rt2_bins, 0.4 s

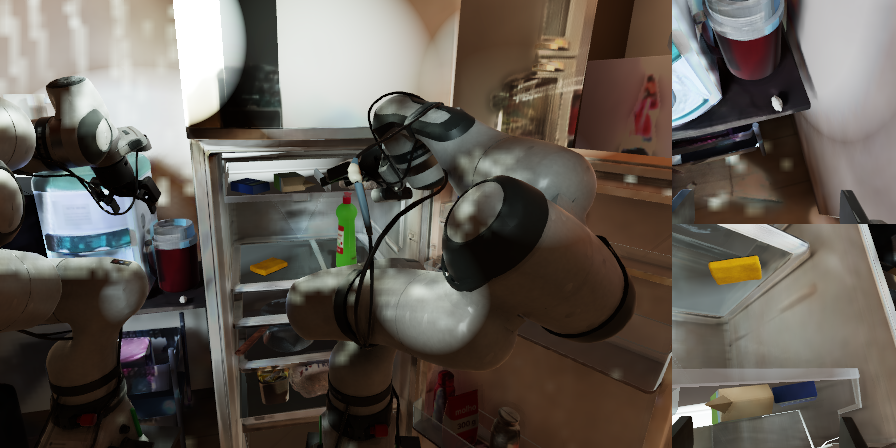R 369 -184 593, 47 76 -44, -79 59 17, 89. L 352 303 518, 50 -1 -87, 0 -100 2, 89. Camera -643 -238 812, 95 4 -30, 5 -100 0

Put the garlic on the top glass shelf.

0 87 115 147 120 143 146 0 128 128 128 128 128 128 1
